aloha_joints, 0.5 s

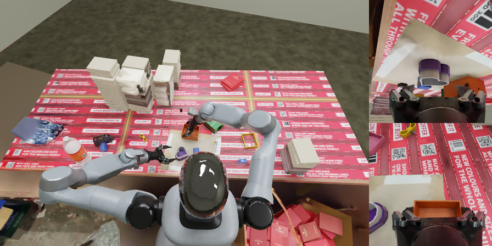R joints -134 -76 79 72 86 -21 -33, 568 79 35, 8 49 -87, 99 -17 0, 86. L joints 110 13 -45 -119 113 8 -19, 391 137 66, 39 -77 -51, 89 45 0, 85. Camera -154 36 1192, 56 3 -83, 3 -100 -2
[1.918, 0.229, -0.779, -2.075, 1.978, 0.137, -0.332, 0.84, -2.340, -1.333, 1.374, 1.262, 1.503, -0.371, -0.568, 0.85]

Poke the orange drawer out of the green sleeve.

[1.918, 0.229, -0.779, -2.075, 1.978, 0.137, -0.332, 0.84, -2.357, -1.332, 1.374, 1.260, 1.499, -0.360, -0.554, 0.45]
